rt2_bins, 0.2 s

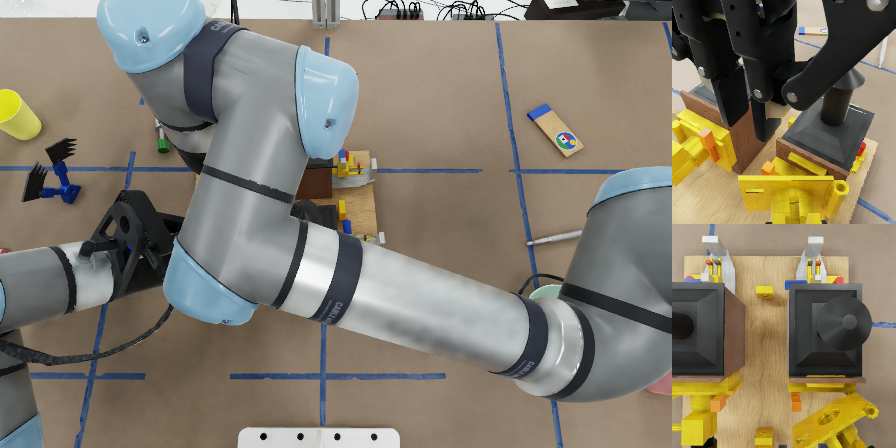R 440 115 244, 0 0 -100, -100 -6 0, 24. L 380 149 187, 40 -58 -70, -82 -58 1, 32. Camera 187 -18 796, 35 -1 -94, 0 -100 1

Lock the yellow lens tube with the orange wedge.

0 128 128 128 128 128 128 184 128 128 126 128 128 128 255
